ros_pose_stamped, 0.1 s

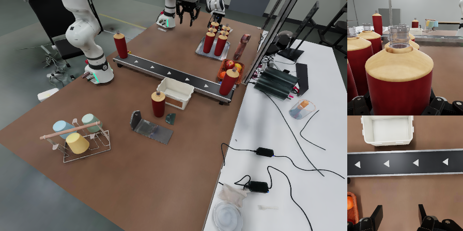R 489 -212 401, 0 0 -100, -100 -3 0, 60. L 529 454 124, 9 -96 -27, -99 -10 2, 77. Camera 835 -1113 772, -22 55 -81, 89 45 6
right_pose: {position: {x: 0.4886, y: -0.2124, z: 0.4005}, orientation: {x: 0.718, y: -0.696, z: 0.001, w: 0.000}}
right_gripper: {position: 0.0602}
left_pose: {position: {x: 0.5287, y: 0.4539, z: 0.1244}, orientation: {x: 0.596, y: -0.530, z: 0.441, w: 0.411}}
left_gripper: {position: 0.0768}

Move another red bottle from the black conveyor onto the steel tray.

right_pose: {position: {x: 0.4885, y: -0.2124, z: 0.4006}, orientation: {x: 0.718, y: -0.696, z: 0.001, w: 0.000}}
right_gripper: {position: 0.0596}
left_pose: {position: {x: 0.5309, y: 0.4517, z: 0.1103}, orientation: {x: 0.588, y: -0.530, z: 0.451, w: 0.411}}
left_gripper: {position: 0.0371}
